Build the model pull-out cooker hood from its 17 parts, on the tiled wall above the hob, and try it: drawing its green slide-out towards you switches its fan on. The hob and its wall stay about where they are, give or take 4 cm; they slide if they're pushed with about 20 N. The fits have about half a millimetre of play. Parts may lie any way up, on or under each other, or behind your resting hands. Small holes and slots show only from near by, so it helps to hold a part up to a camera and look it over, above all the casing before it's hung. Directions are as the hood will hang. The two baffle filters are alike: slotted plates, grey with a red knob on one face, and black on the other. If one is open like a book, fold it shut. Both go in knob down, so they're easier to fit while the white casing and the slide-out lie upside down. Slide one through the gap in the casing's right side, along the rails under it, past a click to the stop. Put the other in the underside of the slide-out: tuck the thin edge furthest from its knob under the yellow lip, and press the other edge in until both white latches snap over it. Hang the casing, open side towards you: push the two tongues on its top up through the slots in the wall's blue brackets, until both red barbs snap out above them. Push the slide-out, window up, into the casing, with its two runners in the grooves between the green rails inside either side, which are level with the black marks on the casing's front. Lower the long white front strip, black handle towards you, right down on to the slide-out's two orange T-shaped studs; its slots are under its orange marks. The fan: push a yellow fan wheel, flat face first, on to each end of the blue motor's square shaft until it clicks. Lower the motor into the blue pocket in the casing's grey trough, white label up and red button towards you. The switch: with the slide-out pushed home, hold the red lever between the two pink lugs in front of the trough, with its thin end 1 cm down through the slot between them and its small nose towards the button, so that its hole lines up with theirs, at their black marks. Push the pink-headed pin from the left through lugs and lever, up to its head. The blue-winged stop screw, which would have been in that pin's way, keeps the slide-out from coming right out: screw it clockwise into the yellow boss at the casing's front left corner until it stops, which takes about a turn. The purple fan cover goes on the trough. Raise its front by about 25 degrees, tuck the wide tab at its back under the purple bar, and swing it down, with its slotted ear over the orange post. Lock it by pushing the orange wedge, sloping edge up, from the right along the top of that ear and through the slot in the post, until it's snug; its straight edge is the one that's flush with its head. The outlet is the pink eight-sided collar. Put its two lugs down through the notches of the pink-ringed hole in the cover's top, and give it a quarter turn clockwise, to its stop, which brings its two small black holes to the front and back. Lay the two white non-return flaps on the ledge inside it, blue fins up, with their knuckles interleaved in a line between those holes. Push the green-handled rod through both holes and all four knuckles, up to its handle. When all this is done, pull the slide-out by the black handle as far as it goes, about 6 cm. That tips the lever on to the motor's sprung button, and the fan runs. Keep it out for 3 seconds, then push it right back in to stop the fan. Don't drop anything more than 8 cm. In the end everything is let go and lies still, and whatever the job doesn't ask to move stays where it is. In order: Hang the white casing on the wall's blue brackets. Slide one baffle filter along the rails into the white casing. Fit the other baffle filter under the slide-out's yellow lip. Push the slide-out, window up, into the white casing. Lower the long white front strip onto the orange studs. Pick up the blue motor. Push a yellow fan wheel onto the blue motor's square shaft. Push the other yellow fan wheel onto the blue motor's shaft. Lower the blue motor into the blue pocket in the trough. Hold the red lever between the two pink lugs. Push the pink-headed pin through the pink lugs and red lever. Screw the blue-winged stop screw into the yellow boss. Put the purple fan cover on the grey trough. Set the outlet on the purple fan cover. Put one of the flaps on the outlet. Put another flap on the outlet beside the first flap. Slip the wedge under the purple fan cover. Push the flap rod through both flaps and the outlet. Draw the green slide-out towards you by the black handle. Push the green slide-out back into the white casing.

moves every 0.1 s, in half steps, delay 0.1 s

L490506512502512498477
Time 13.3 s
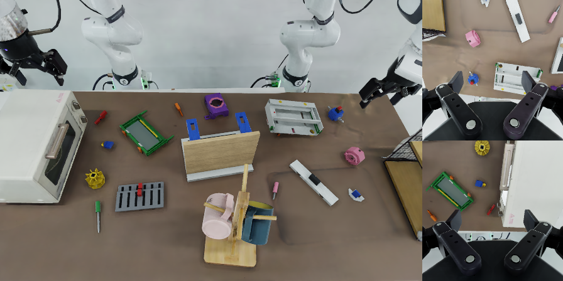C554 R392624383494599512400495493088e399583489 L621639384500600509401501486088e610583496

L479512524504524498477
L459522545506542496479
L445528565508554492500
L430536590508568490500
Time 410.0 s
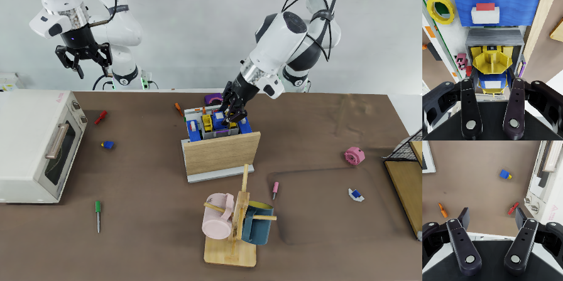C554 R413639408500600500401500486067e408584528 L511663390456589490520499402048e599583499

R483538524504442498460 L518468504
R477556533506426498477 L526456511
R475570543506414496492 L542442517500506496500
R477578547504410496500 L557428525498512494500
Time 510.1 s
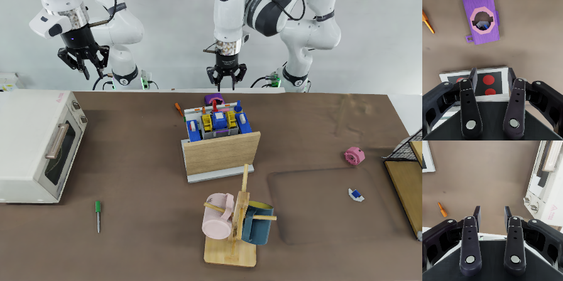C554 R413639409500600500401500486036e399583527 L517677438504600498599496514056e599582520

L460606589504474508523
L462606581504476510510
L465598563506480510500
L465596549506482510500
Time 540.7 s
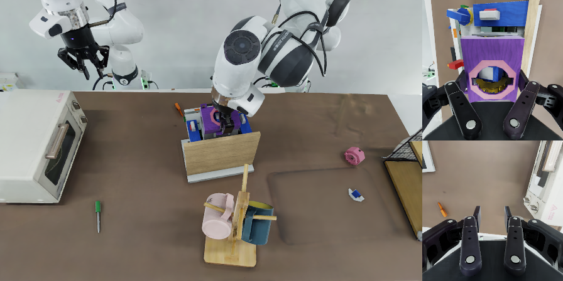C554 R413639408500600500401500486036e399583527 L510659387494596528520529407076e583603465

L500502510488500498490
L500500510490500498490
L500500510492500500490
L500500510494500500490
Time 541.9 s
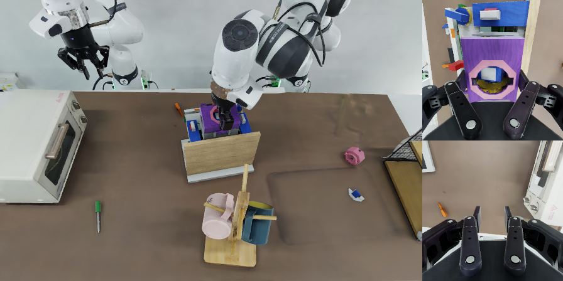C554 R413639408500600500401500486036e399583527 L510659389494597522520523405076e584598470

hold
L502502502500500500514
L502502502498500500509
L502506502490500498509
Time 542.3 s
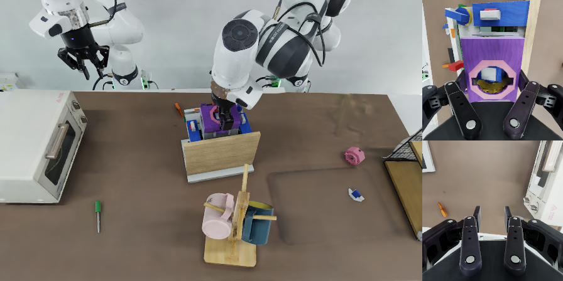C554 R413639408500600500401500486036e399583527 L510659389494597522520523405079e584598470

L502508502482500496500
L504506502484500496500
L508504502488500496500
L510502498494498496500
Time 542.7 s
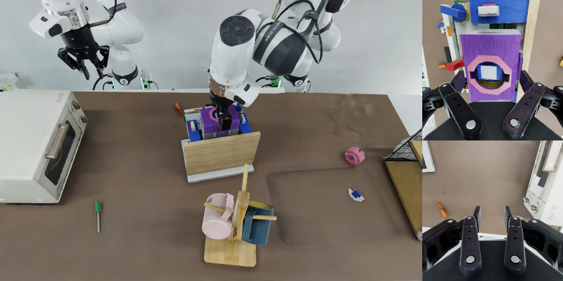C554 R413639408500600500401500486036e399583527 L509660389494598517519518404084e585596472

L510502492496496496500
L508504490496498496500
L506506490496498496500
L506506490
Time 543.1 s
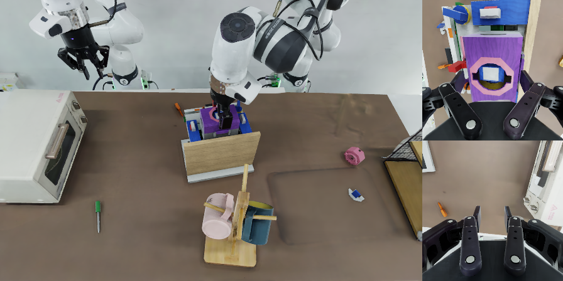C554 R413639408500600500401500486036e399583527 L509660389495598516519517403084e585595474

L508506490
L506504492
L506502494
L502502494
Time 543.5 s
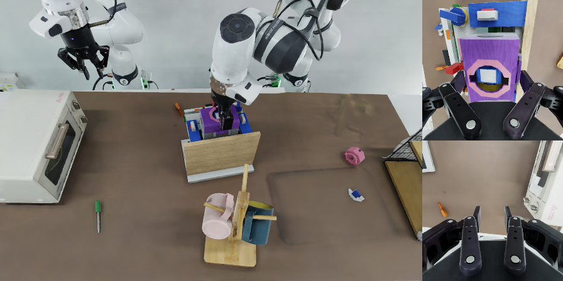C554 R413639408500600500401500486036e399583527 L510661389496599515519516403084e585595474

L500502494
L498502494
L496502492
L498502492
L498502492
L500506494490498498500
L500508496482498496500
L500510502474498493500
L498514504470496493500
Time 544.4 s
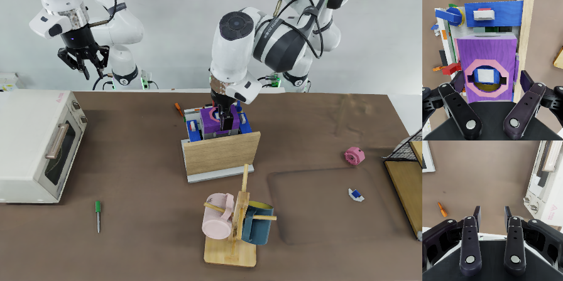C554 R413639408500600500401500486036e399583527 L510660388497600509519510402085e586594476

L500516504478496493500
L506516504486494496500
L506512504494494498500
L506504504498494498500
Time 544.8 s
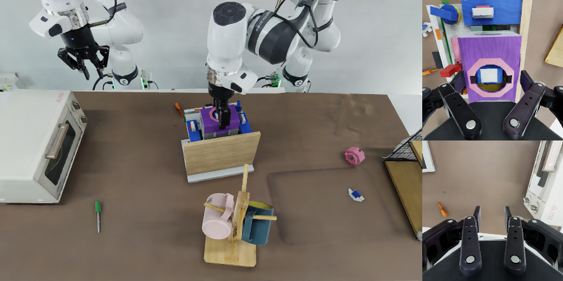C554 R413639408500600500401500486036e399583527 L510662389499600501518501402085e587591481

L504498504
L502496504
L502496504
L502496504
L502498504
L502498504
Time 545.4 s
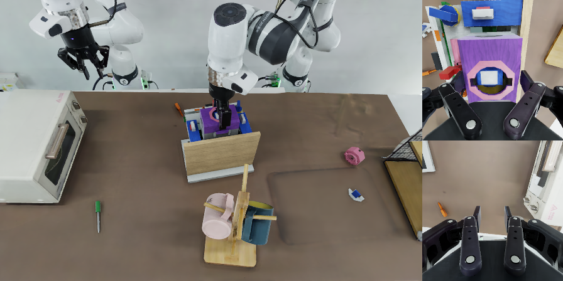C554 R413639408500600500401500486036e399583527 L510662389499600500519500402085e587591481

L502498504
hold
hold
hold
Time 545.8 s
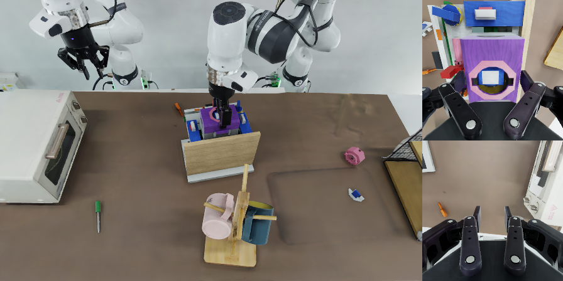C554 R413639408500600500401500486036e399583527 L510662389499600500521500402085e587591482

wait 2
L500490498
L500480498
L500464498
L500450500
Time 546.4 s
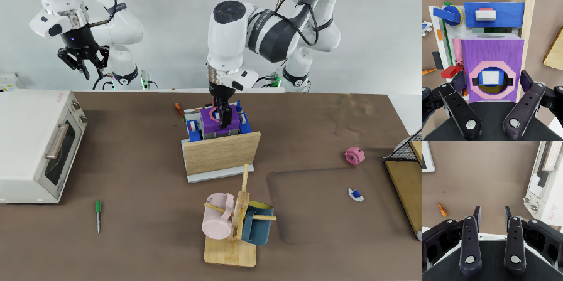C554 R413639408500600500401500486036e399583527 L510661389499600499521499402085e588590482

L510436498502512500500
L520430496502522500500
L550444495502542502500
L578462494502558502500
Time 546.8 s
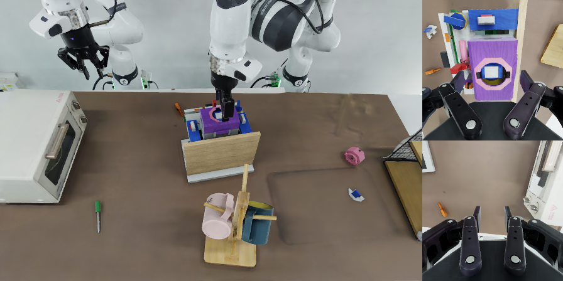C554 R413639408500600500401500486036e399583527 L512653390500600499516499401085e589589483

L612486495502574502500
L634506501502584502500
L646522507504588504500
L646530511502590506500
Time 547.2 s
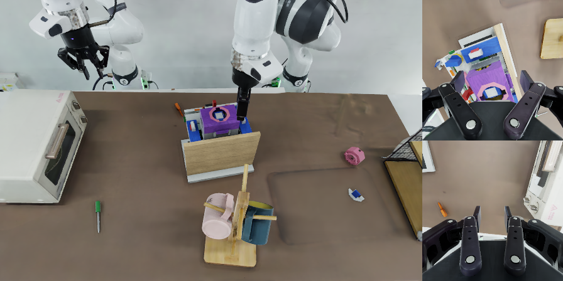C554 R413639408500600500401500486036e399583527 L529650387502600499481499402085e594587488

L642538515502592508500
L636542515502592510500
L632546515504590510500
L628546513502590512500
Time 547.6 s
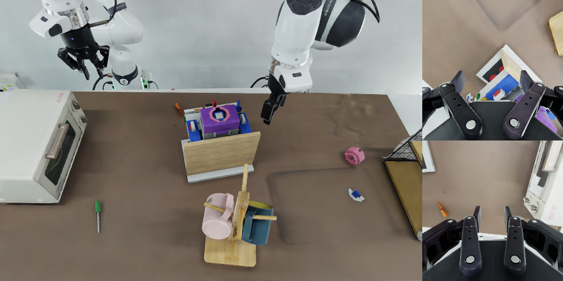C554 R413639408500600500401500486036e399583527 L554655387503600499439501421085e601583496

L626548511502590512500
L624550509502588512500
L624550507500588512500
L622550505500588512500
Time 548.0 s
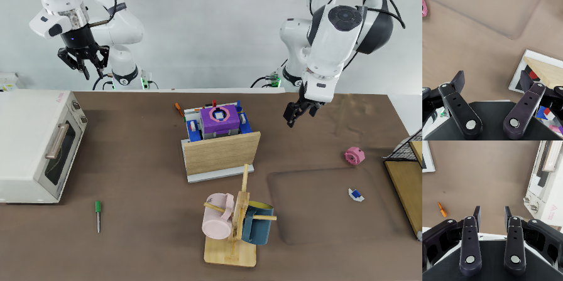C554 R413639408500600500401500486036e399583527 L580664388502600501408502461085e606582502

L620552503498588510500
L620552501498586510500
L620554499498586510500
L624554497496586508500
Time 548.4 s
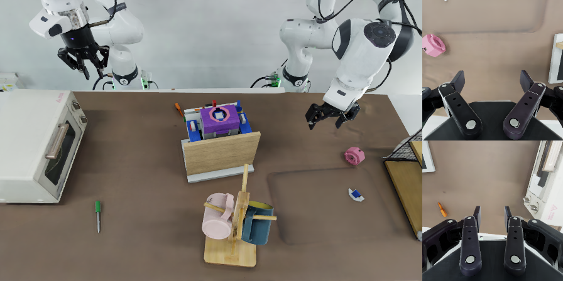C554 R413639408500600500401500486036e399583527 L598672388500600502400500498085e610582504

L624558495496586508500
L624562493496586506500
L618566489496584504500
L614570483496580504500
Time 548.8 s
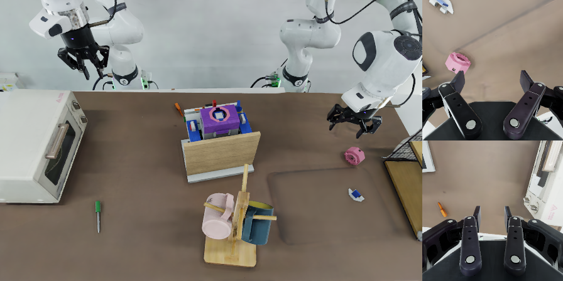C554 R413639408500600500401500486036e399583527 L619681390498600502409497541085e612582504

L603572476496572502500
L593574472498566502500
L571574472498556502500
L555574471498548502500
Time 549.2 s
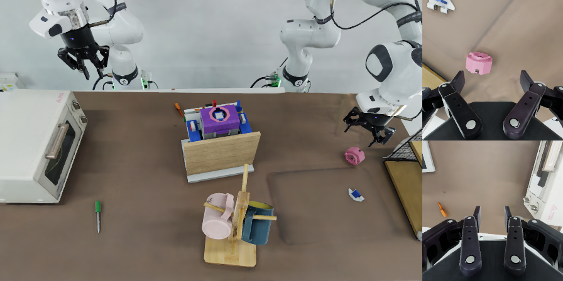C554 R413639408500600500401500486036e399583527 L635691391498600502429497571085e614582501

L531572471498532504500
L513570472498520504500
L505550472498510504500
L501530472498506504500
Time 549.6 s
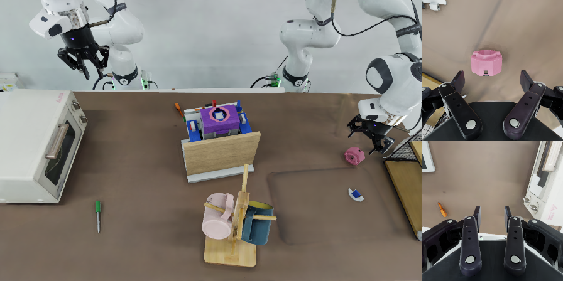C554 R413639408500600500401500486036e399583527 L640700391499600503441497581085e614583495

L499514472496504506500
L499506472496504506500
L499504474496502506500
L499504474496502506500
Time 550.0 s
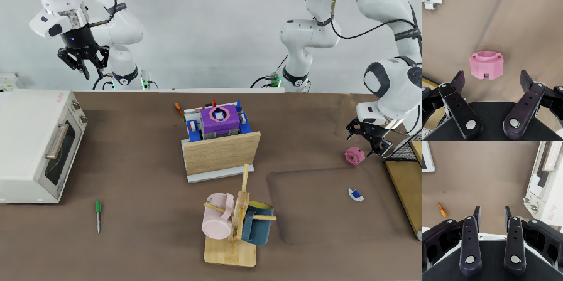C554 R413639408500600500401500486036e399583527 L640703391499600503442497582085e614584493

L503504476
L504504480
L502504486
L500502490
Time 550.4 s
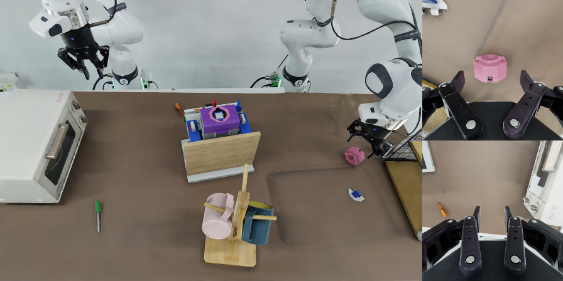C554 R413639408500600500401500486036e399583527 L641703389497600501443497582085e614584492

L498500496
hold
L500496504
L500496506
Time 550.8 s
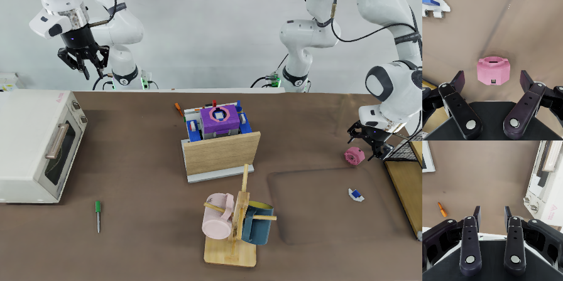C554 R413639408500600500401500486036e399583527 L641704387497600502443497582085e614585490

L500496506
L498496506
L498496506
L498496506
L498496506
L498498506
L496512506
L496526508
L496538508
L496546504
L498548498
L500548494
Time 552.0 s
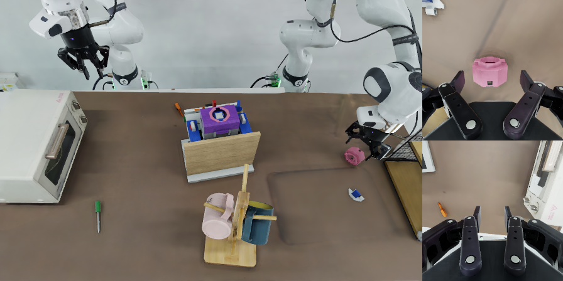C554 R413639408500600500401500486036e399583527 L640707389497600502443496582085e614585489

L502544490
L502542490
L502532490
L502526492
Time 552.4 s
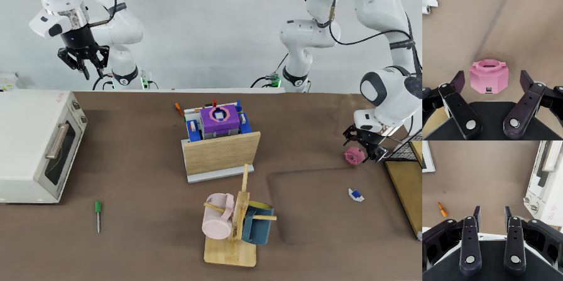C554 R413639408500600500401500486036e399583527 L640711389496600502443496582085e613585487

L502518492
L502516492
L502514492
L502514492
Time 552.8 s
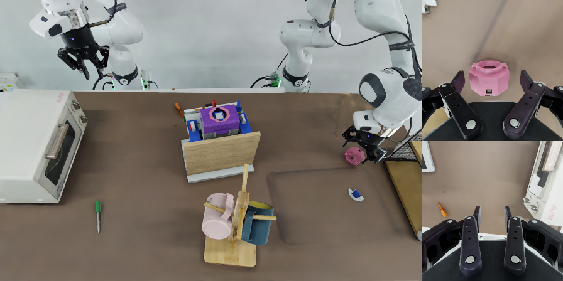C554 R413639408500600500401500486036e399583527 L640712389497600502443496582085e613586486

L502514494
L502512496
L502508496
hold
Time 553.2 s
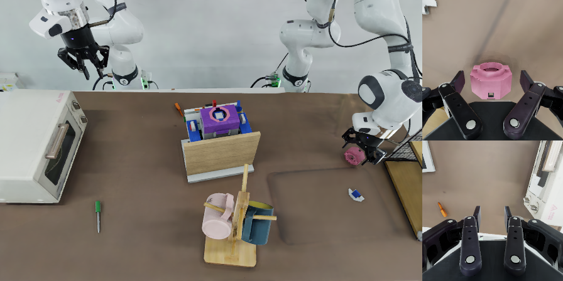C554 R413639408500600500401500486036e399583527 L640714388497600502443497582085e613586485

hold
L500496498
L500496498
L500496498
L500496498
L500496498
hold
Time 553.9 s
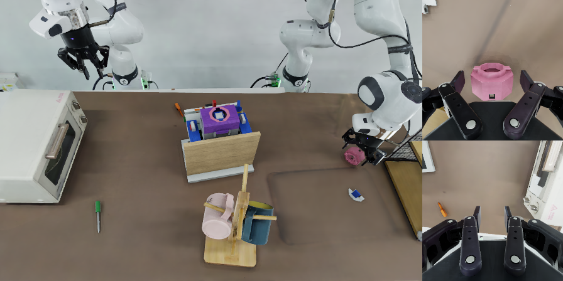C554 R413639408500600500401500486036e399583527 L640714388497600502443497582085e613586485

hold
hold
hold
L498498502502500500460
L498498502502500500460
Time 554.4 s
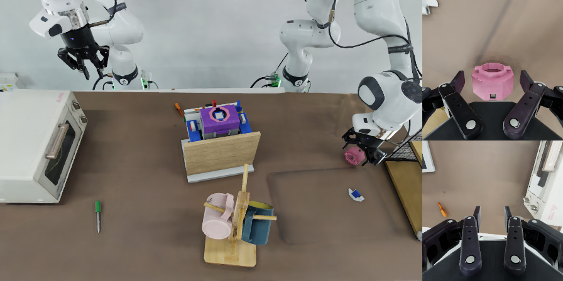C554 R413639408500600500401500486036e399583527 L640714388497600501443497582084e613586485

L498498504502500500460
L500500504502500500460
L500500504502500500460
L500500504502500500460
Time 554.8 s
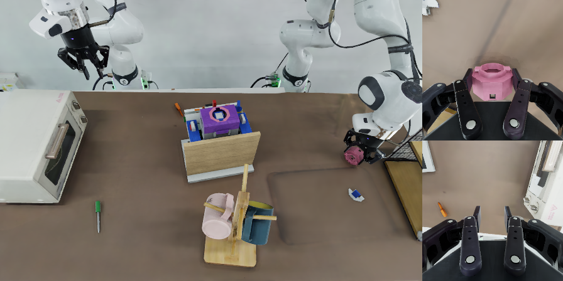C554 R413639408500600500401500486036e399583527 L640714388497600501443497582062e613586485

L500500502500500500460
hold
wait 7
R514488500496492500540 L500490502
R528476503490482500540 L500480502
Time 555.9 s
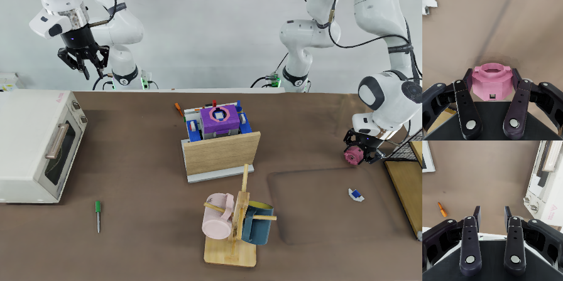C554 R413639408500600500401500486037e399583527 L640714388497600502443497582062e613586485

R554458505484470500540 L500464502
R572442508480460500537 L500446502
R594424512474450497524 L496420502502498502490
R608412516470444497511 L494400506506494502490
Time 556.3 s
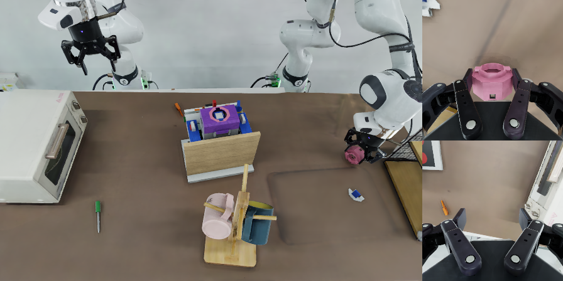C554 R421633408500600495404499473082e398583528 L640711387496600502443496582062e613586486

R618406519468440495500 L472386509514486506490
R622406519468440495500 L452380513524476509490
R624406517470438495500 L424378514532468513490
R624408515470438495500 L404380512538464515490
